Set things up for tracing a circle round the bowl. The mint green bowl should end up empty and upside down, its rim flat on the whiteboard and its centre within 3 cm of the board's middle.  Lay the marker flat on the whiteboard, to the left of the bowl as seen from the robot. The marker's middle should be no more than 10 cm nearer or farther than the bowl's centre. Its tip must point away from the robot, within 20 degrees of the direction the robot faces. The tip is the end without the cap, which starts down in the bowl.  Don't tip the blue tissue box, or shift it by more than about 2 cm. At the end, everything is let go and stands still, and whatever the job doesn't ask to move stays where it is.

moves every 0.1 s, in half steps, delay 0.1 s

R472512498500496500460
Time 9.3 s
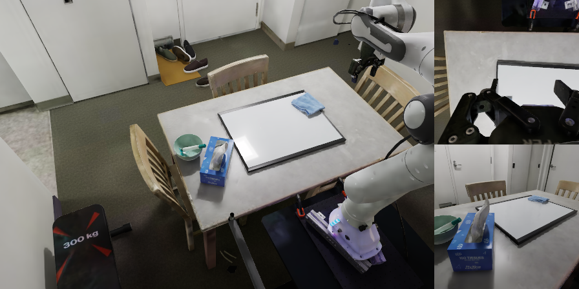C551 R649689483512598486408506461088e645625373

R445524496500492500460
R441524498502492501460
R426528498503492502470
R417532496502492504481
R414532494502492504491
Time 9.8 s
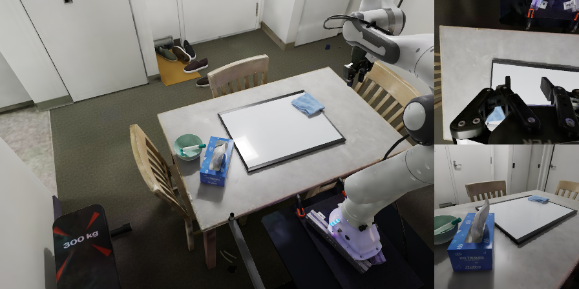C551 R641692483514598486411506456048e644625373

R410536493502492504500
R407536494504492505500
R406538496504492505500
R427528496503494502500
R427530496503494502500
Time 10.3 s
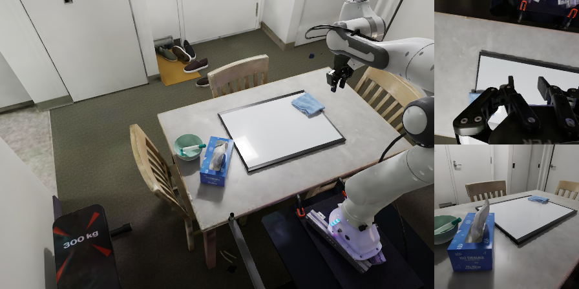C551 R625699482513598487414505449044e643625374

R422532497502494504500
R410536496502492504500
R426530498502494504500
R423530498502494504500
R421532499502494504500
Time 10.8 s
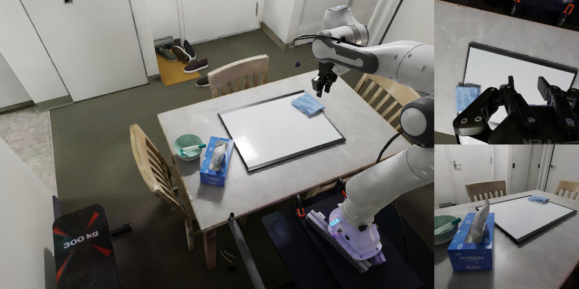C551 R612705481513598488418504443044e641625375

R410536496502492504500
R425530496501494503500
R423532495501494503500
R419532497502494504500
R412534497502492504500
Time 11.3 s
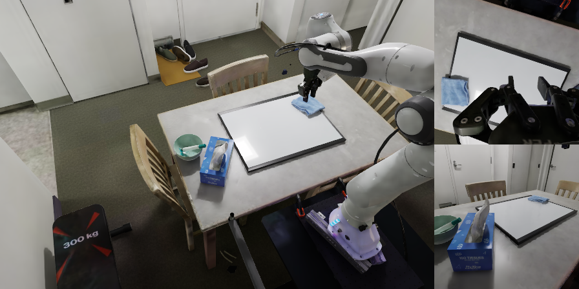C551 R598710480513599489422504438044e638625379

R426528498502494504500
R422530497501494503500
R419532497502494504500
R409534498502492504500
R422526500501494503500
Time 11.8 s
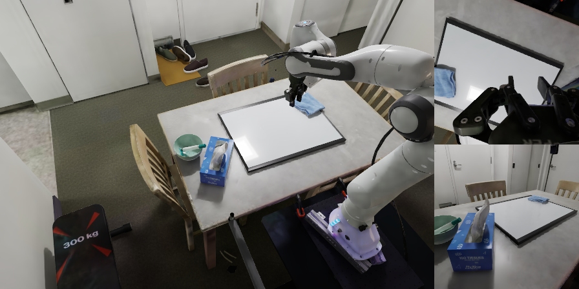C551 R584717479513599491426503433044e635625382

R420528500501494503500
R414526504499494504500
R404530504499492504500
R419524505499494504500
R416526505501494503500
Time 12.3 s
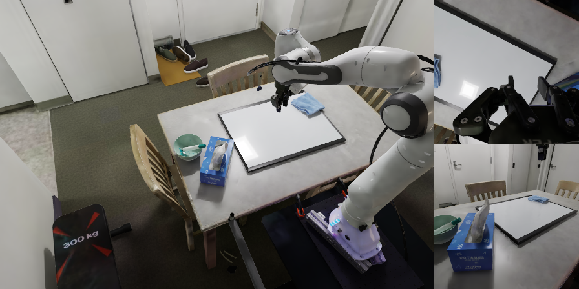C551 R571723477512599492431503428044e630626387

R412526505501494503500
R403528503501494503500
R417524504501496503500
R416526505499494504500
R413528506499494504500
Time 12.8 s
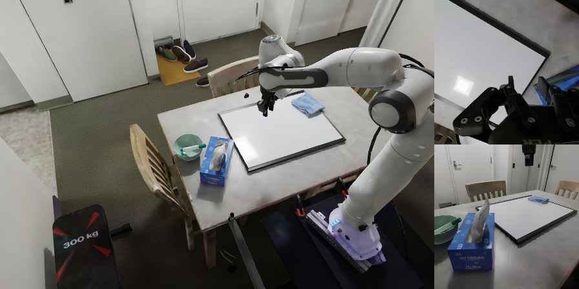C551 R557729476512599493436502424044e624628393

R404530504499492504500
R417524504501494503500
R414526504501494503500
R412528505501494503500
R403530506502492504500
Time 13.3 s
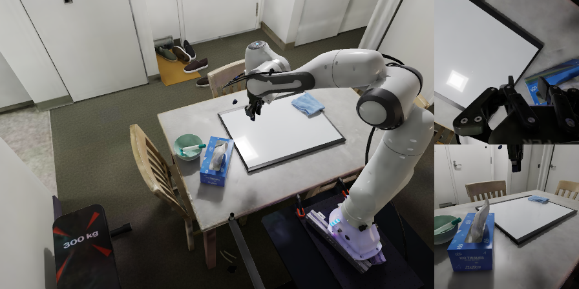C551 R543734475511599493441501420044e618631399

R419526507502494501500
R417528508502492501500
R414528511504492501500
R406532510504490501500
R420526510504494501500
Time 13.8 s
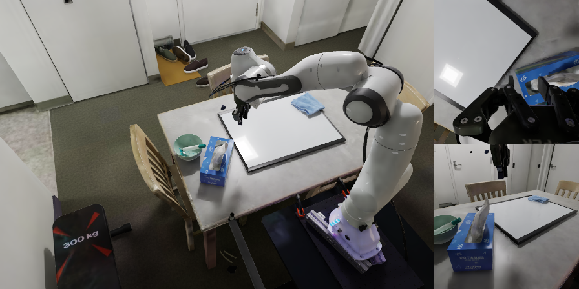C551 R529740474509599493446499416044e611636405

R418528509503494499500
R414530511503492502500
R406532510503490502500
R420526510503492502500
R417530511503492499500
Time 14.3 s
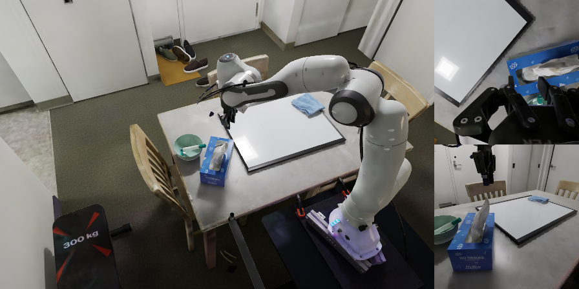C551 R515746473508599494452499412044e602642410

R413532510503492499500
R404538509503492499500
R424530508
R425534506503494499500
R424534508501494498500
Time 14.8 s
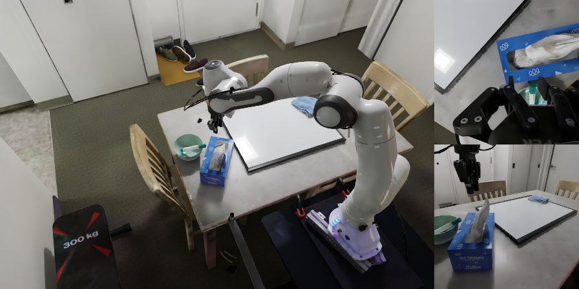C551 R501753473507600496457499410044e594651414

R418538506501494498500
R412544505501492498500
R412548505501492498500
R416548505501492498500
R435534509
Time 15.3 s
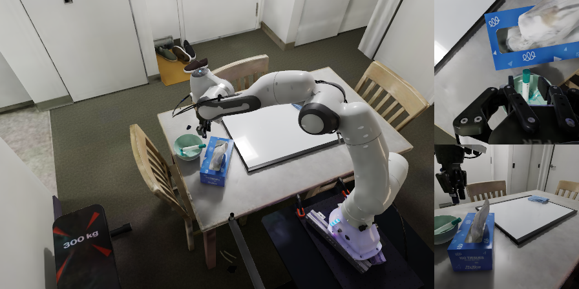C551 R487761472507600496462499407044e585662417

R446528511
R453520511501496498500
R459516510
R463514508
R468514507503496499500
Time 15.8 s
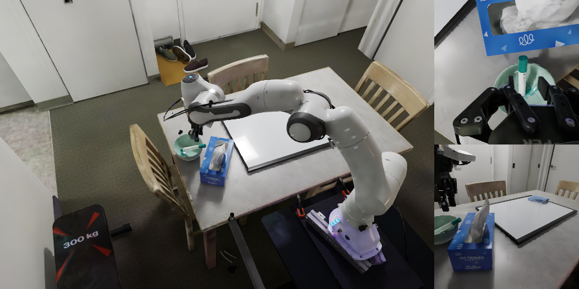C551 R479767472507600496464499407044e578673418

R473512508
R475510507
R478506507501496498500
R479506505
R481506506
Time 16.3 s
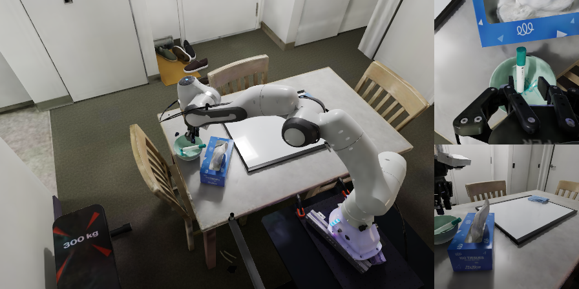C551 R474770472506600497465499406044e575680418

R487502505
R491500506
R495498507
R498496506502496497500
R499494504502496497500
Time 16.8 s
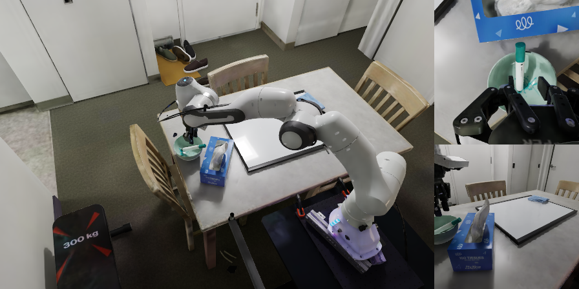C551 R473771472506600496465499406044e574683418

R499494504
R498496503
hold
hold
hold
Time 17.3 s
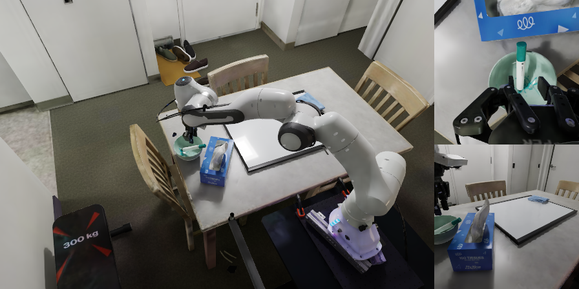C551 R472770472507600497467500406044e573684418

hold
hold
hold
hold
R504526498500492500500
R505548496500486500500
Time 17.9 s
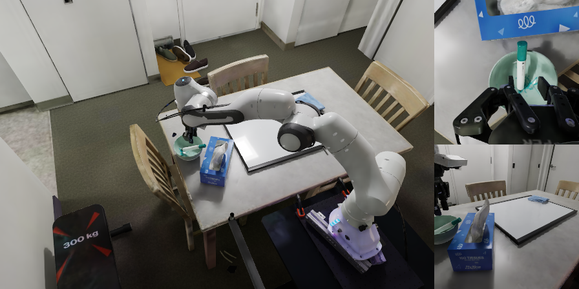C551 R472771472507600497468500405044e573686418

R503562495500484500500
R499556497501488503500
R498548499501492503500
R498540499501494503500
R498532499
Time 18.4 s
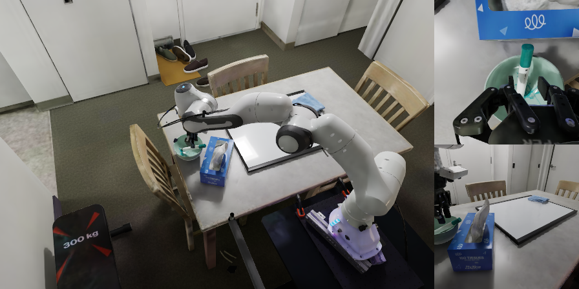C551 R473779472509600497474500403044e572689419

R498528499
R497526501
R497524501
R498524499
R498524499
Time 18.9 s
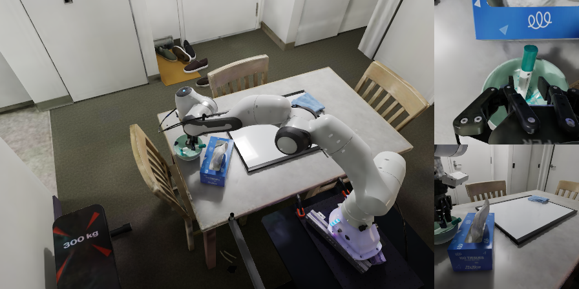C551 R473784472509600497475499403044e572691419

R498522499
R499516502
R499510502
R499506502
R499504502
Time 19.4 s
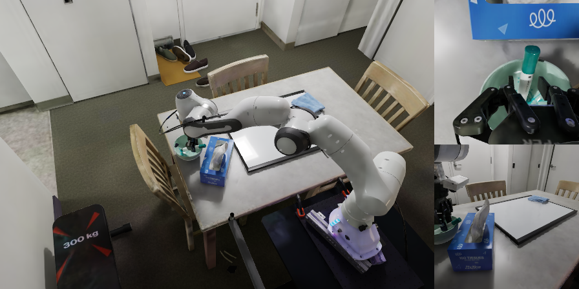C551 R473787471509600497476499403044e572692419

R499504502
R499504502
hold
hold
R504496501
R504492501
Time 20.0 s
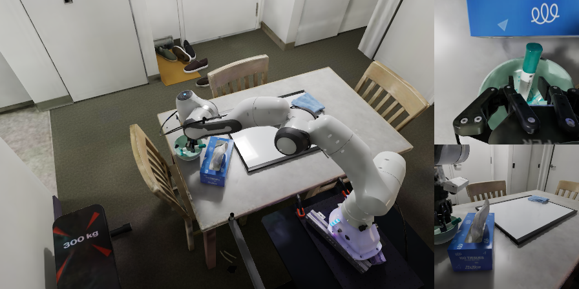C551 R473788472507600498476500403044e572691419

R504492501
R504492498
R502496497
hold
hold
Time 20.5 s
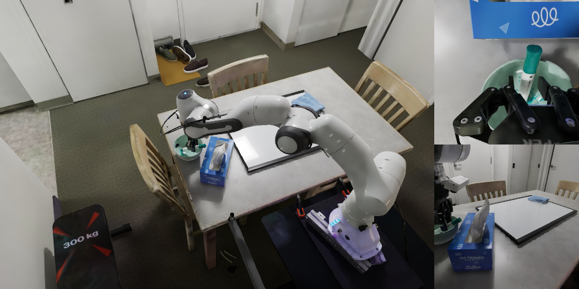C551 R473787472507600498476500403044e572690419

hold
hold
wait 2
R497500501502500501460
R497500501502500501460
R498500499500500500460
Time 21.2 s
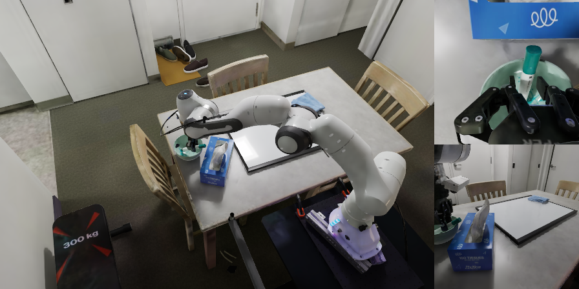C551 R473787472507600498476500403035e572690419

R500500500500500500470
R500500500500500500481
R500500500500500500482
R500500500500500500482
R500500500500500500482
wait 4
R513462502502502504490
R525426505503504509490
R553398525505514518490
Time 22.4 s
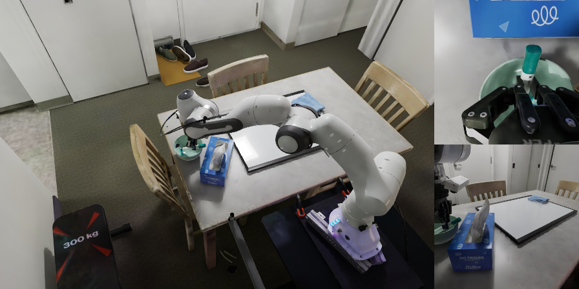C551 R473786472505600499476500403018e574687419

R576384541506522523490
R596404544505530525490
R605432538505532525490
R597458528504530522490
R594478522505532518490
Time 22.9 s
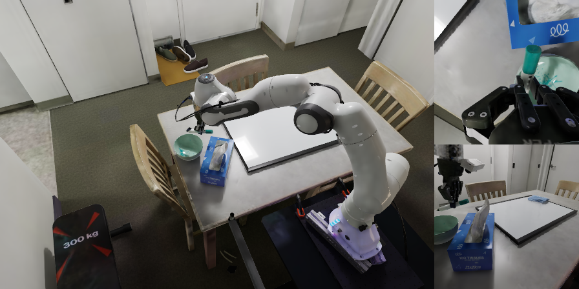C551 R483769484490599506462502407018e586665421

R592488522505534518490
R588492524506534516490
R590494531506534516490
R591496534507536515490
R591496537507536515490
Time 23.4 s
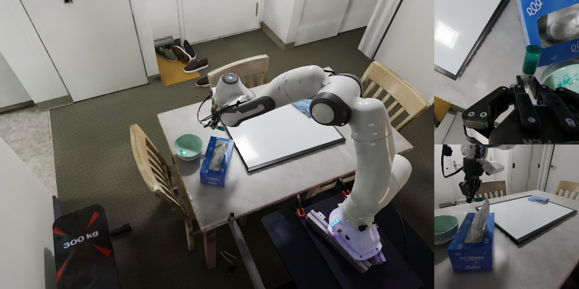C551 R499768491482597514445502417018e596653419

R590500535507536515490
R590504535508536513490
R589506537508536513490
R565504526506526509490
R562508526504526508490
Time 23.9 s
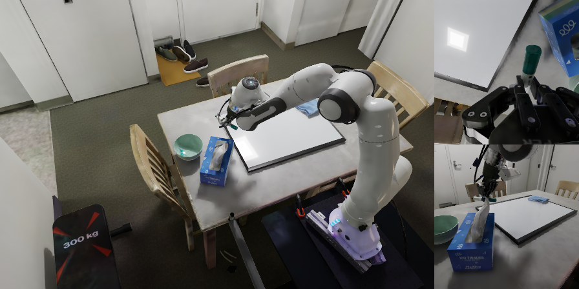C551 R515770499478595524428501430018e601648417

R564512527505528506490
R573516536507530507490
R557512530507524505490
R554520528507522505490
R554528528507524505490
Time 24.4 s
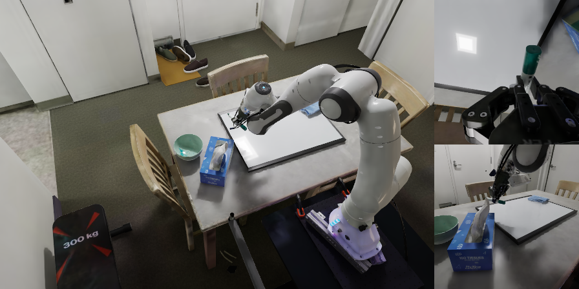C551 R529775504479593530418500443018e603647417

R560538532507526505490
R541532528506518502490
R533544530504516501490
R522552528503514499490
R518556530503514499490
